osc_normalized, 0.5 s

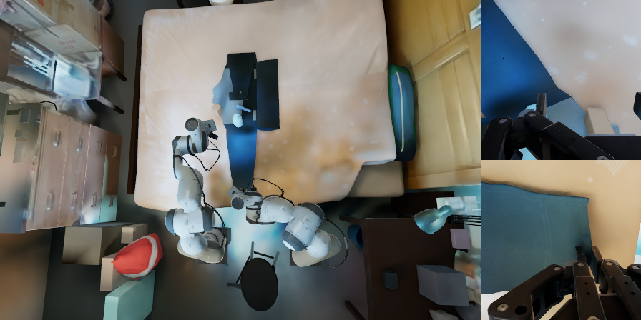R 290 102 34, 14 0 -99, -99 -1 -14, 10. L 668 298 242, 12 -3 -99, 44 90 3, 88. Camera 264 -26 1721, 16 8 -98, 0 -100 -8

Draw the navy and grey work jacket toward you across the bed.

[-0.424, -0.049, 0.006, -0.001, -0.001, 0.012, 1.00, 0.375, -0.073, -0.216, 0.035, 0.114, -0.103, -1.00]
